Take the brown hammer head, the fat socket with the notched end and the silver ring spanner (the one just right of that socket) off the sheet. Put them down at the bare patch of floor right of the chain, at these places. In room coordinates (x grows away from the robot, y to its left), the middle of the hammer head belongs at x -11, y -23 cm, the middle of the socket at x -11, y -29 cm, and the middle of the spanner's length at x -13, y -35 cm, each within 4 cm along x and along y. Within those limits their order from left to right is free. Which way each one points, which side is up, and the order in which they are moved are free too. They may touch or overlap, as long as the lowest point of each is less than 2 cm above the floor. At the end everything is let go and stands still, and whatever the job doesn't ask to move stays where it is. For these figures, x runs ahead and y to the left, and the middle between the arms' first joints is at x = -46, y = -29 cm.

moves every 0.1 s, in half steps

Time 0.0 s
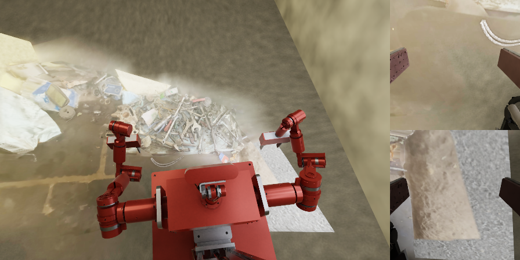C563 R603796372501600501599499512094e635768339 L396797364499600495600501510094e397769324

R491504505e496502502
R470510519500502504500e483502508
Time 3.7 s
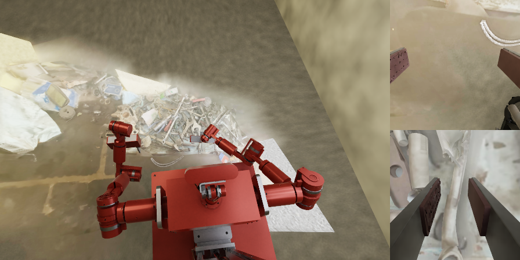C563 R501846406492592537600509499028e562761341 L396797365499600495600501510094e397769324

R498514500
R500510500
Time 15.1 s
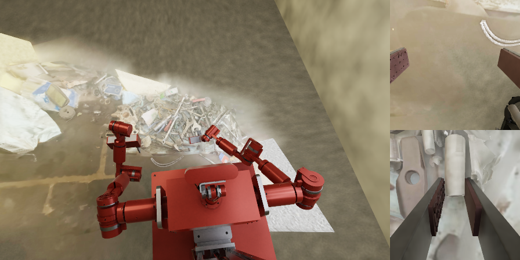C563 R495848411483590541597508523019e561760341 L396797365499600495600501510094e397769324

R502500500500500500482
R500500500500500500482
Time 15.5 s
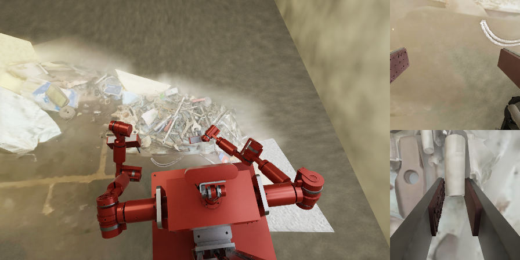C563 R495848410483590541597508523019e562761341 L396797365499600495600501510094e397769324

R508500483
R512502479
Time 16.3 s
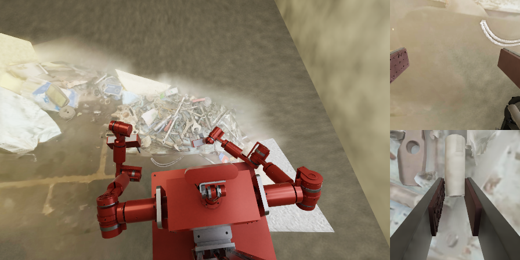C563 R499845404479590537594508533019e572769340 L396797365499600495600501510094e397769324

R509482489496478498490
R507482491496478498490
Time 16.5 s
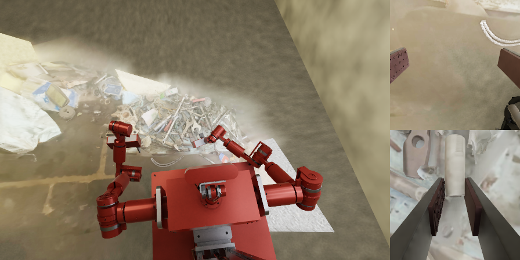C563 R500843402477591534591508541019e575769341 L396797365499600495600501510094e397769324

R507482491496478500490
R507480491496478500490
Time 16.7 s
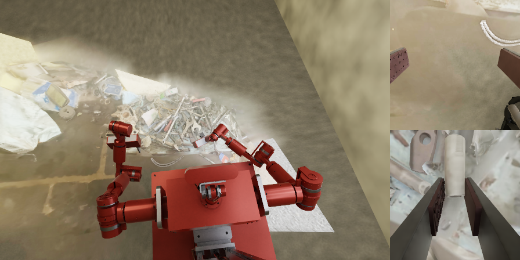C563 R501841401474592531587508549019e577769342 L396797365499600495600501510094e397769324

R505488494498488500490
hold
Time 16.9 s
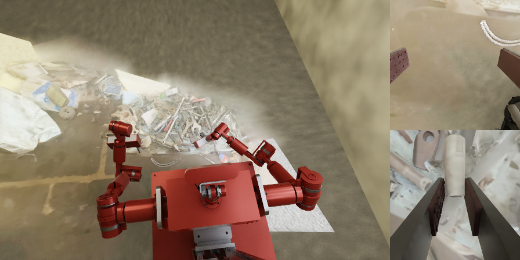C563 R501840401473592529585508552019e579769343 L396797365499600495600501510094e397769324

hold
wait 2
R498498498500496500490e504500502
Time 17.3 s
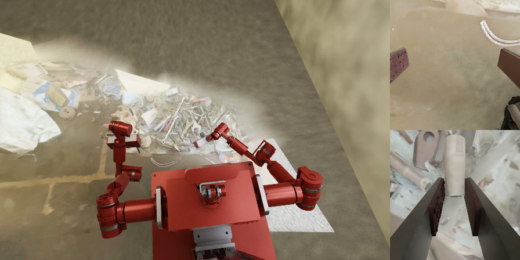C563 R501840401473592529585509552019e579769343 L396797365499600495600501510094e397769324

R495496487502482502490e519502506
R493492473506466505490e543506511
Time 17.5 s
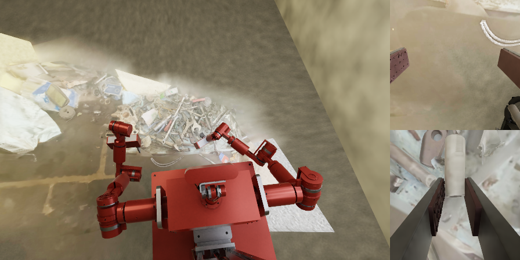C563 R500839399469591527580509560019e582769344 L396797365499600495600501510094e397769324

R493494451505452507490e561506513
R500498426503442506490e571506514
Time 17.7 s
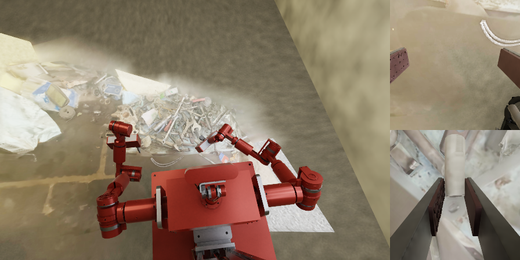C563 R499838392461590522566510575019e589770345 L396797365499600495600501510094e397769324

R511502405501440506490e575504510
R518508389497442506490e576502507
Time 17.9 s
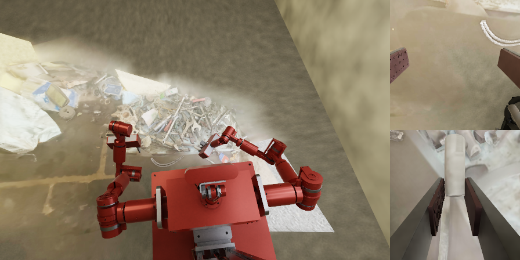C563 R500839381455588513547511588019e597771346 L396797365499600495600501510094e397769324

R525510388495450506490e566500505
R527510404493460505490e554498502
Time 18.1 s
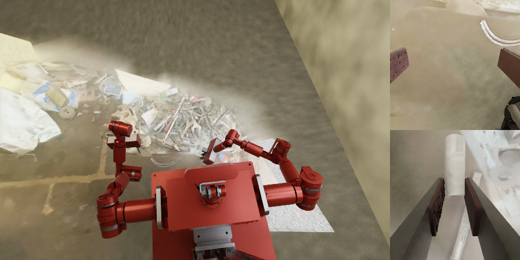C563 R502839372452588505533513593019e602771347 L396797365499600495600501510094e397769324

R519506442496476504490e532498502
R508502479498492500490e512500499
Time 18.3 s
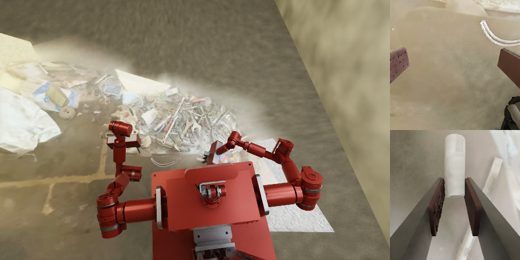C563 R505841365451587499524515596019e607771347 L396797365499600495600501510094e397769324

R502500496
hold
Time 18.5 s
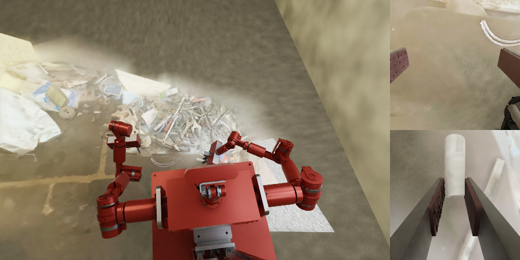C563 R504840365451587498523515596019e606771347 L396797365499600495600501510094e397769324

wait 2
R500508498
R500518498
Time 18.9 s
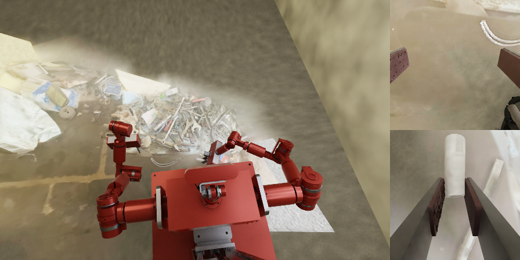C563 R504841365451587498523515596019e606771346 L396797365499600495600501510094e397769324

R500522498e493526469
R500522498e490532461
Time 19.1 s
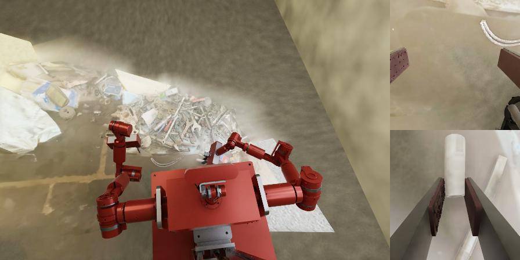C563 R504844365451587498523515596019e605774343 L396797365499600495600501510094e397769324

R500520498
R498516498
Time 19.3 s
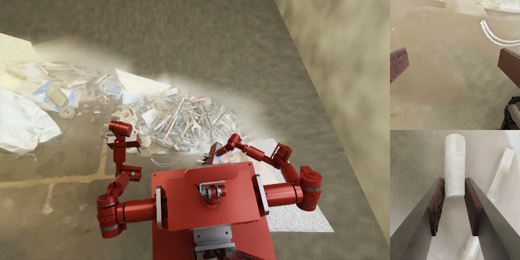C563 R505846365451587498523515596019e605775341 L396797365499600495600501510094e397769324

R498510500
R500504498e496512483 Le500500500
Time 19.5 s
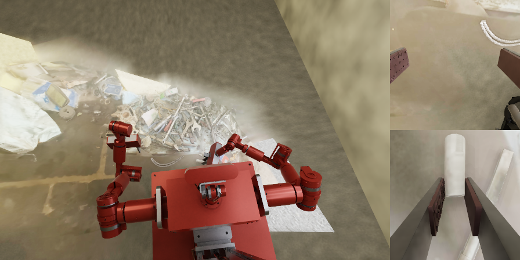C563 R504846365451587498523515596019e604776341 L396797365499600495600501510094e397769324

R500504498e498512484
R498504500500500502514
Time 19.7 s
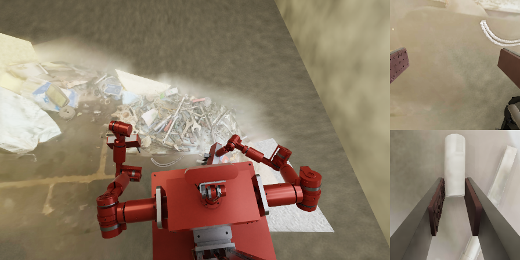C563 R504847365451587498523515596022e604777339 L396797365499600495600501510094e397769324

R500502500500500500512
R500500500500500500506
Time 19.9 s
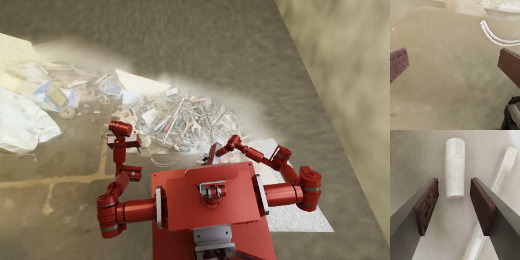C563 R504847365451587498523515596032e604777339 L396797365499600495600501510094e397769324

hold
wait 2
R500488500
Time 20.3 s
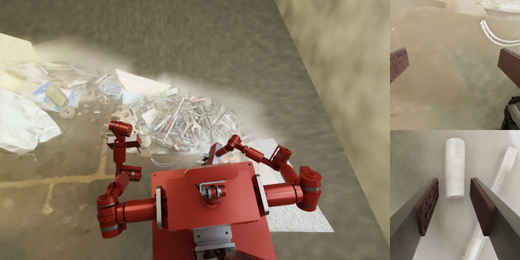C563 R504847365451587498523515596032e604777339 L396797365499600495600501510094e397769324

R500476500
R500472502500502500500
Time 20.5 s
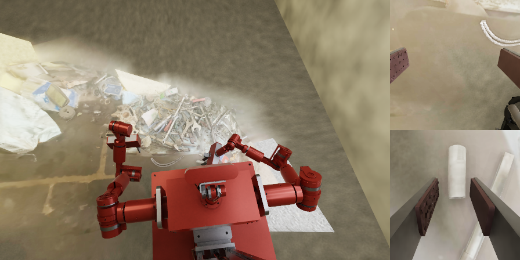C563 R504844364451587498523515596032e604777339 L396797365499600495600501510094e397769324

R502474502500504498500e491508487
R501476508498508496504e480510484
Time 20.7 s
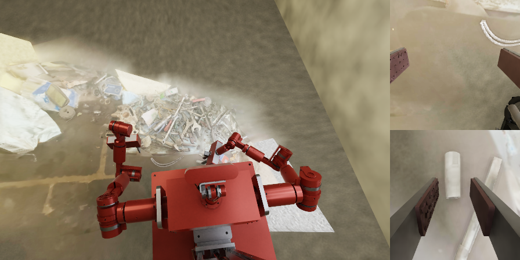C563 R505841366452588499526515596033e603777339 L396797365499600495600501510094e397769324

R499478512497514494500
R498480516497518490509
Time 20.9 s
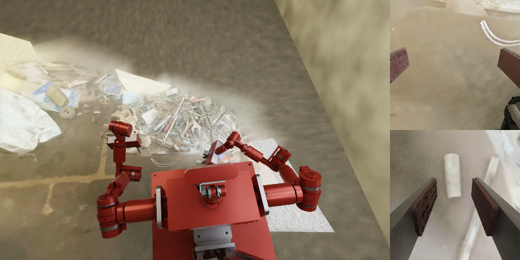C563 R505839367455589501532516594038e601777339 L396797365499600495600501510094e397769324

R498482520495522489508
R498484522493524489510
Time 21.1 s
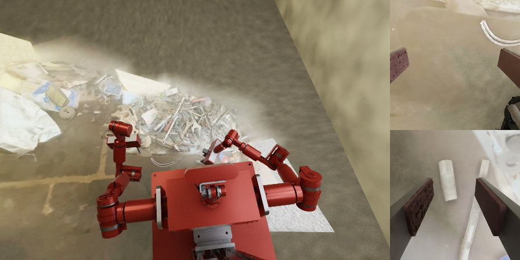C563 R504837369459591502540516590045e597776340 L396797365499600495600501510094e397769324

R498484522493524487508e457492505
R497490512497514494500e472498497
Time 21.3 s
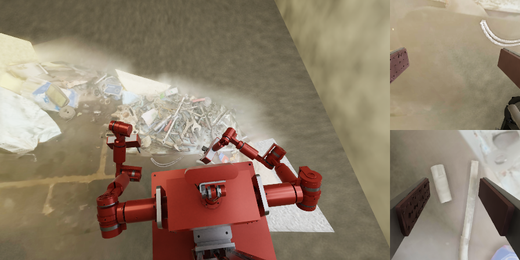C563 R504836371462593504547516587050e594775341 L396797365499600495600501510094e397769324

hold
hold
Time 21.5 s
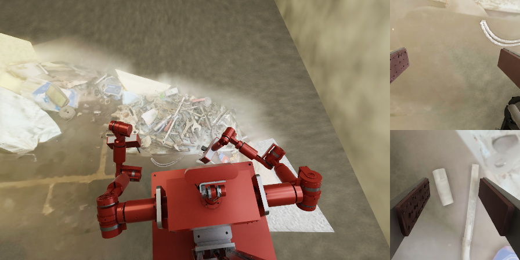C563 R503835371462592504549516586050e593775341 L396797365499600495600501510094e397769324

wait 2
R495502509502504500500e494498501
R480508536504518500500e479494504
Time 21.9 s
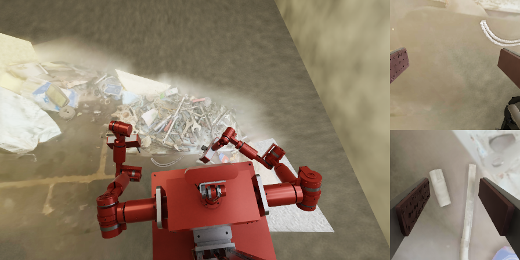C563 R503836373463593506552515584050e592775341 L396797365499600495600501510094e397769324

R467514565508536501500e461488506
R454512585514546502500e445484506
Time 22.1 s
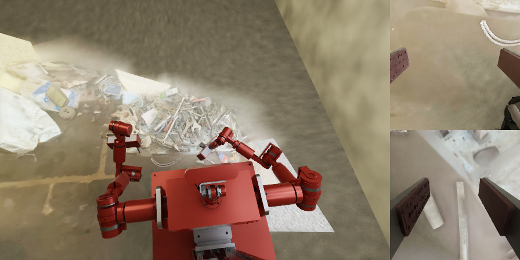C563 R499838381464592515565513575050e587773341 L396797365499600495600501510094e397769324

R449510595516548504500e435478505
R447502595519548508500e433476503
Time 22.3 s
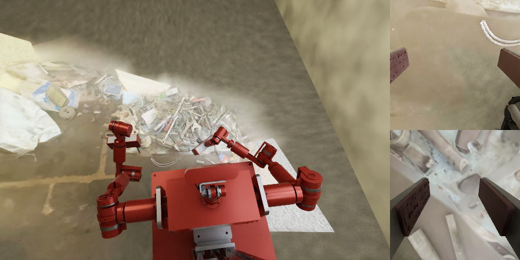C563 R494839392467590528578510562050e580771342 L396797365499600495600501510094e397769324

R452496589521544510500e438476499
R459490576519534510500e444476498
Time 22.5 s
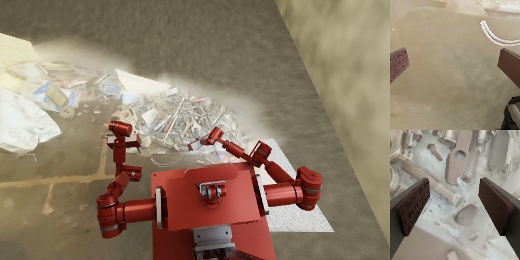C563 R489838401469586540587509549050e574768342 L396797365499600495600501510094e397769324

R470488555515524508500e456480495
R481490530509514505500e474488497
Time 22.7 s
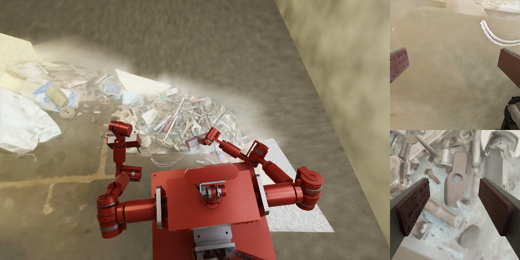C563 R486837406470583546590509542050e570766341 L396797365499600495600501510094e397769324

R491496509504504502500e490496499
hold
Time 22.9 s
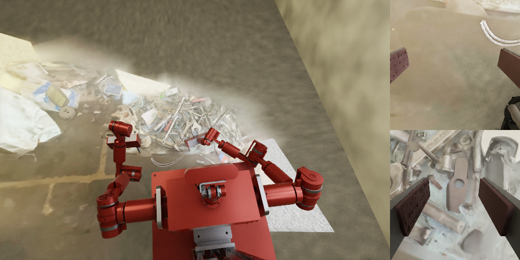C563 R485837407470583547591509541050e569766341 L396797365499600495600501510094e397769324

hold
hold
hold
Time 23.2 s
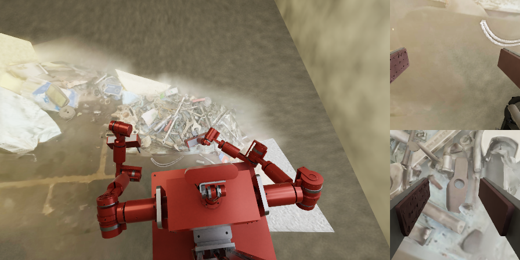C563 R485837407470583547591509541050e569766341 L396797365499600495600501510094e397769324

R500508502500500500491
R500518504500500500491
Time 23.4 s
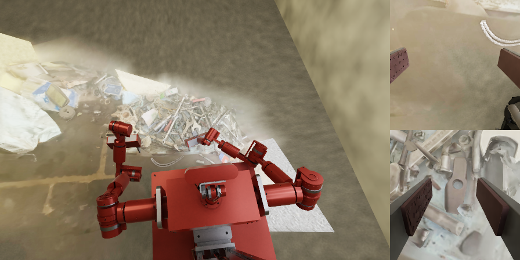C563 R486838408470583548591509541044e569766341 L396797365499600495600501510094e397769324

R500520502
R500520502e486506482
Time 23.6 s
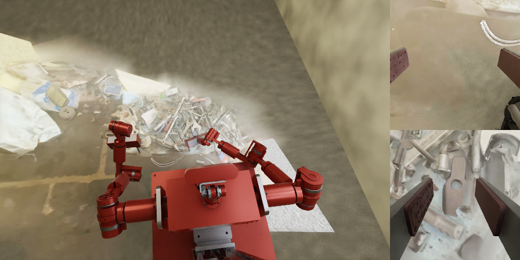C563 R486839408470582548591509541043e568766341 L396797365499600495600501510094e397769324

R498520502e484506480
R498520504
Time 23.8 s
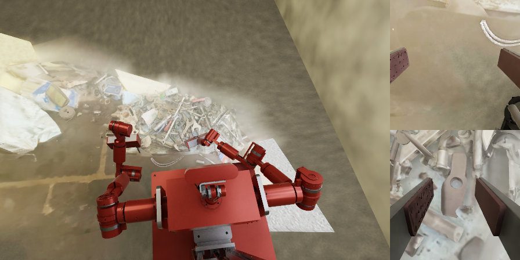C563 R486842408470583548591509542042e566767338 L396797365499600495600501510094e397769324

R497520506
R497518506
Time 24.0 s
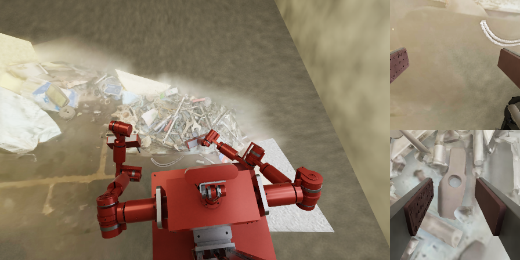C563 R486845409470583548591509541042e565766338 L396797365499600495600501510094e397769324

R495514506
R495512506
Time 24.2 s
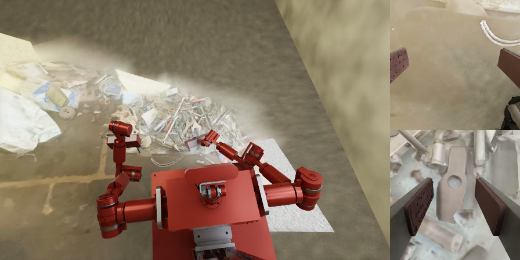C563 R485846410470583548591509541042e563765338 L396797365499600495600501510094e397769324

R498510504
R498506502
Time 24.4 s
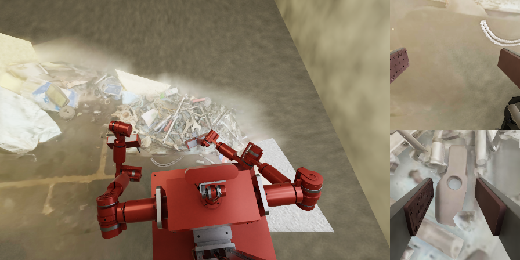C563 R485847410470583548591509541042e562765337 L396797365499600495600501510094e397769324

R498502502500500500460
R500500500500500500460
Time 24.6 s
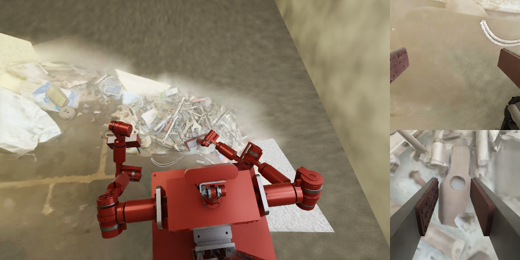C563 R485847410470583548591509542032e562764337 L396797365499600495600501510094e397769324

R500500500500500500469
R500502500500500500469
R500500500500500500469
R500492496
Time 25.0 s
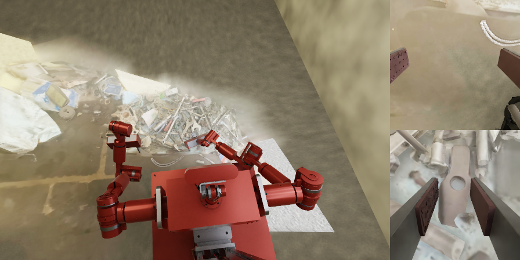C563 R485847410470583547590509542032e562764337 L396797365499600495600501510094e397769324

R501482494
R503480494498496500490
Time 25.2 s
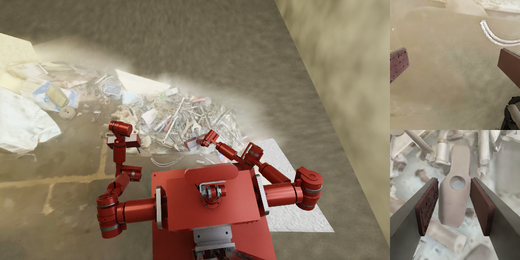C563 R484846409470583547590509542032e563765337 L396797365499600495600501510094e397769324

R501480494
R503482492496494498490
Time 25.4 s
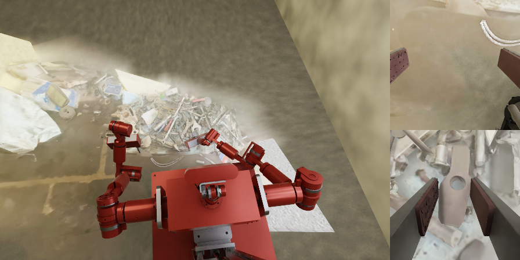C563 R485843408470584545589509544032e565766339 L396797365499600495600501510094e397769324

R503482490494490497490
R501482490494490497490
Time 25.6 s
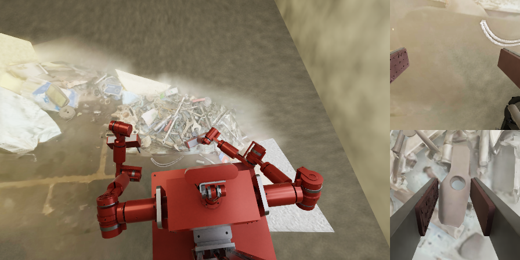C563 R485841407469585542588509547032e566765340 L396797365499600495600501510094e397769324

R501482488492490497490
R501490494496494498490
